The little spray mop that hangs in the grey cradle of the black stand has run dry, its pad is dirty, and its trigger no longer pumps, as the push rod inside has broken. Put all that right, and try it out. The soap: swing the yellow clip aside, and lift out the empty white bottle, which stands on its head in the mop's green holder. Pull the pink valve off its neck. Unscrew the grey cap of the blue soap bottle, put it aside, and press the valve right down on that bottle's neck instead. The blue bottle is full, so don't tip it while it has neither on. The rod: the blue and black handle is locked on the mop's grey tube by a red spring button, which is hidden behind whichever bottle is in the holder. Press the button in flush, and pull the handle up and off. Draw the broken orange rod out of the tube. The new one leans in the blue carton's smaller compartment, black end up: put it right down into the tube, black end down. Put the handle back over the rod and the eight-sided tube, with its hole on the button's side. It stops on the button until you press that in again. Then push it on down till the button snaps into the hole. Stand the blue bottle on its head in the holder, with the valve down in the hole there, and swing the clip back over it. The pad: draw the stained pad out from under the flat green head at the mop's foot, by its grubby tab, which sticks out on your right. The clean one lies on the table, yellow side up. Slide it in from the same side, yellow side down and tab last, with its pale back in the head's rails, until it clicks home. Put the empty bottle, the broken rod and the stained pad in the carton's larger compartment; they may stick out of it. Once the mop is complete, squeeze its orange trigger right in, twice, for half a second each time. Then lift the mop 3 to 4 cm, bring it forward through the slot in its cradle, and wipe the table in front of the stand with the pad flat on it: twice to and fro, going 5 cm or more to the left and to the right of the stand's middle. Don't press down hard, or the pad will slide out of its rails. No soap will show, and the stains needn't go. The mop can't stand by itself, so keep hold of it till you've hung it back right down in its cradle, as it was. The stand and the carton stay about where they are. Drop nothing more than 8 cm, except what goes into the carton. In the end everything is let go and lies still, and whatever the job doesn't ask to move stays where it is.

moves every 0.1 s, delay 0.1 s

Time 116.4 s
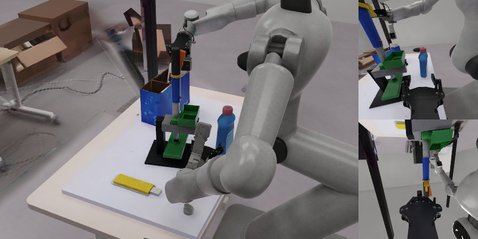C533 R495648570470518406595500470000e592616638 L528705525535510593593504464070e531641416

L518521548498509498500
L511512541498507498500
L508507530499505498500
L504506514
L503502505
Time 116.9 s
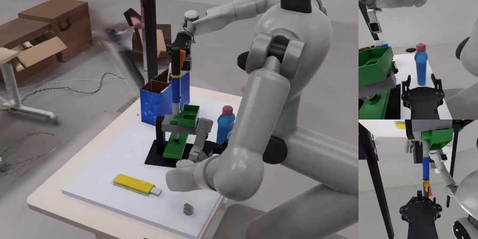C533 R495648570470518406595500470000e592616638 L535713542546510588588500453070e530656431

L501502499
L502502499
L502502499
L502502499
L502502499
L502501499
L501501500
hold
L507503511502503499500
L512504519503505498500
L510501519503504498500
L507501515503503499500
